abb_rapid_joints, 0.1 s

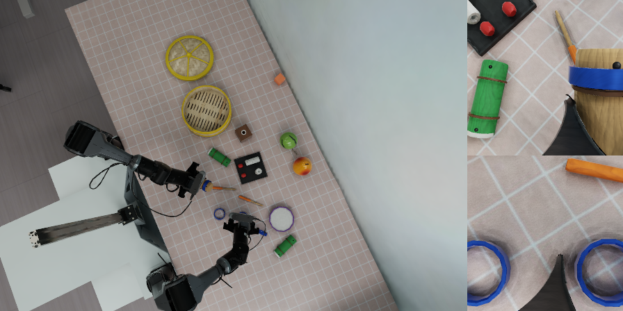R joints -2 113 -61 44 36 -93, 388 -217 13, 25 41 -88, 84 -55 -1, 59. L joints -50 100 -63 16 26 -10, 295 -9 94, 42 -32 -85, -75 -65 -13, 38. Camera 407 -88 1199, 5 11 -99, 91 -42 0
T_ROB_R: MoveAbsJ [-2.3,112.5,-60.8,44.4,36.1,-93.0], vmax, fine, tool0;
T_ROB_R: g_MoveTo 58.7;
T_ROB_L: MoveAbsJ [-49.5,99.6,-62.6,15.9,26.5,-10.4], vmax, fine, tool0;
T_ROB_L: g_MoveTo 37.9;

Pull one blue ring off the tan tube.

T_ROB_R: MoveAbsJ [-3.5,109.6,-60.8,41.6,39.0,-90.2], vmax, fine, tool0;
T_ROB_R: g_MoveTo 57.8;
T_ROB_L: MoveAbsJ [-51.9,96.7,-57.9,23.5,20.4,-5.7], vmax, fine, tool0;
T_ROB_L: g_MoveTo 31.8;
